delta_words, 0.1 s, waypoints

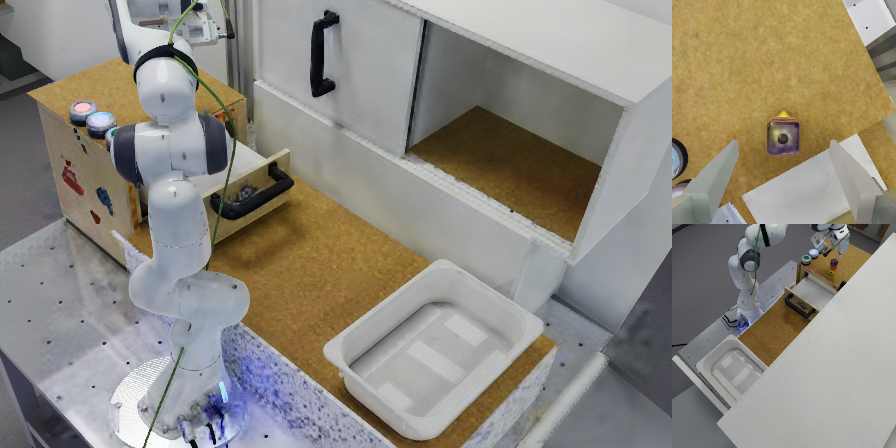R -361 908 1651, -8 97 25, 95 0 30, 79. Camera 1294, 3 65 76, 100 -5 0

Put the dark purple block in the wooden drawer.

R left 1 down 48 away 2 tipaway 0 open 1
